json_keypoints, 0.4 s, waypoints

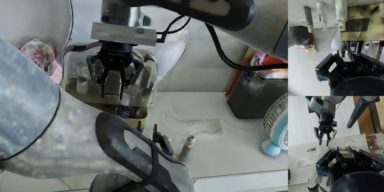R 518 -124 266, -39 4 -92, 14 99 -2, 41. L 475 -223 185, 96 -28 -9, 28 96 -1, 40. Camera -3 -3 751, 70 -28 -66, -20 -96 19
{"right": {"points": [564.0, -128.5, 376.8, 513.5, -153.9, 266.6, 522.1, -93.4, 265.6]}, "left": {"points": [360.3, -189.0, 195.7, 483.4, -193.8, 184.6, 466.6, -251.4, 185.1]}}

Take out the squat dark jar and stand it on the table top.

{"right": {"points": [566.5, -129.6, 378.2, 520.2, -133.8, 267.1, 522.9, -113.6, 267.1]}, "left": {"points": [374.6, -32.6, 231.9, 491.1, -52.2, 195.5, 467.8, -106.9, 199.3]}}
